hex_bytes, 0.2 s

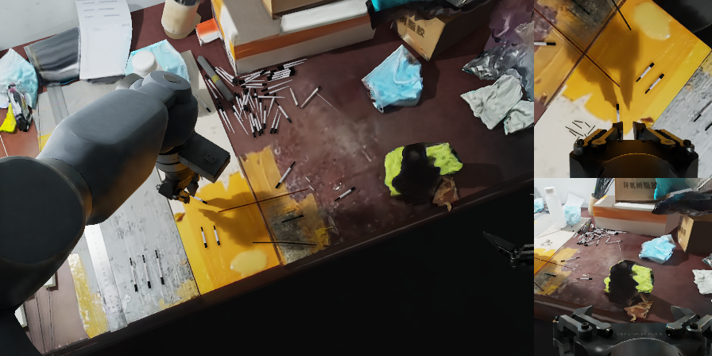R 371 804 293, -50 59 64, 80 2 60, 103. L -138 911 364, -1 100 0, -53 -1 -85, 15. Camera 944, 0 92 40, 100 0 0

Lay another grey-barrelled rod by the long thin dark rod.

8008008008008008000007F779F80880880C780D7E
